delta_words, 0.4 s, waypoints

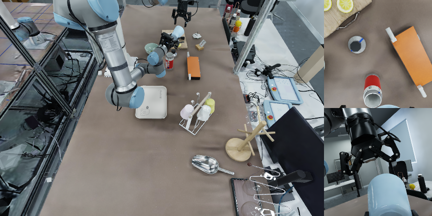R 99 701 1149, 51 1 86, 84 20 -50, 61. L 142 672 1251, -6 97 -22, 81 -8 -58, 87. Camera 1000, 0 81 58, 100 0 0

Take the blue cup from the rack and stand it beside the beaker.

R close 40 L left 3 up 54 near 8 tipnear 3 cw 1 open 1
